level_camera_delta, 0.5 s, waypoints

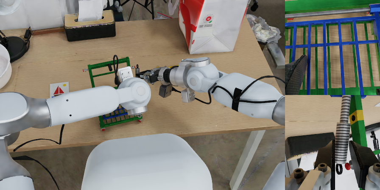R -11 905 818, -69 52 51, -70 -27 -66, 15. L -78 964 741, -18 81 55, 96 2 29, 80. Camera 1037, 0 78 62, 100 0 0

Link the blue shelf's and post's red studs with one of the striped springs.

R495500497500497495485 L500500500500500500460
